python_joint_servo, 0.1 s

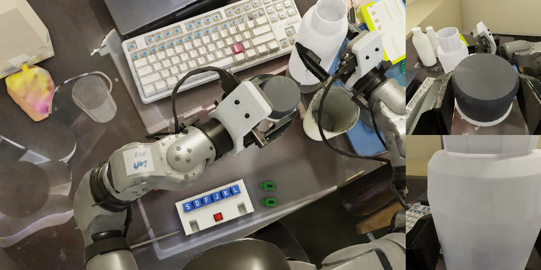R joints -11 -49 -12 1 49 15 28, 366 -256 201, 92 38 -12, 38 -93 -3, 72. L joints -81 20 -20 -15 -91 73 26, 256 -130 326, 30 -91 -28, -95 -31 -1, 53. Camera 108 26 984, 19 -6 -98, -30 -95 0
right.servo_j([-0.200, -0.850, -0.211, 0.015, 0.853, 0.270, 0.480])
right.gripper.move(0.072)
left.servo_j([-1.421, 0.341, -0.355, -0.266, -1.584, 1.270, 0.452])
left.gripper.move(0.053)

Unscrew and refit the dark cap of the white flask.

right.servo_j([-0.203, -0.886, -0.289, 0.113, 0.766, 0.128, 0.563])
right.gripper.move(0.060)
left.servo_j([-1.428, 0.339, -0.351, -0.258, -1.585, 1.267, 0.440])
left.gripper.move(0.030)
